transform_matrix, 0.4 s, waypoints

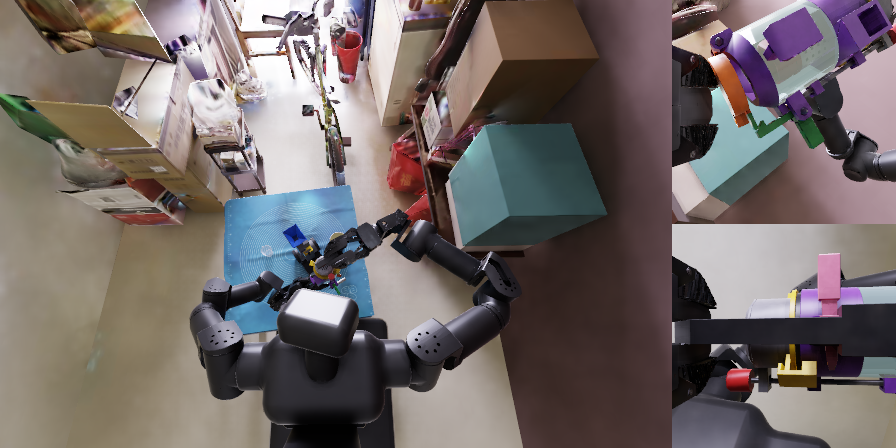R 276 -12 502, -49 87 2, -87 -49 -3, 16. L 275 1 240, 33 -85 42, -64 -53 -56, 0. Camera 74 -34 1341, 35 0 -94, -2 -100 -1
right matrix: 0.013 -0.874 -0.486 0.276 0.033 -0.486 0.873 -0.012 -0.999 -0.028 0.022 0.502; gripper: 0.016
left matrix: -0.696 -0.637 0.332 0.275 0.078 -0.526 -0.847 0.001 0.714 -0.563 0.416 0.240; gripper: 0.000

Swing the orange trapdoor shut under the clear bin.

right matrix: -0.020 -0.878 -0.479 0.278 0.032 -0.479 0.877 -0.013 -0.999 0.002 0.038 0.500; gripper: 0.000
left matrix: -0.633 -0.686 0.360 0.264 0.121 -0.547 -0.828 -0.006 0.765 -0.480 0.429 0.250
